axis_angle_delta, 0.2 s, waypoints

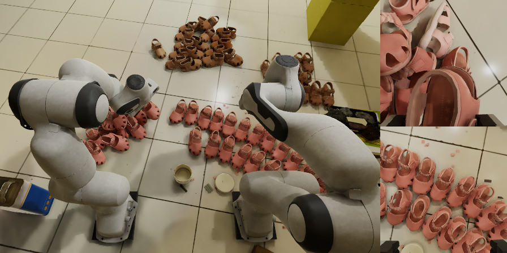R 323 -312 322, -1 -1 -100, 3 -100 1, 78. L 474 211 152, 30 7 -95, 75 -64 19, 56. Camera -182 -6 1109, 48 -1 -88, 0 -100 1

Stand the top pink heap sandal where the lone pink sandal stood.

left position: -3.4 -1.9 0.2; rotation: 0.41 0.35 -0.84 8.9; gripper: 5.2
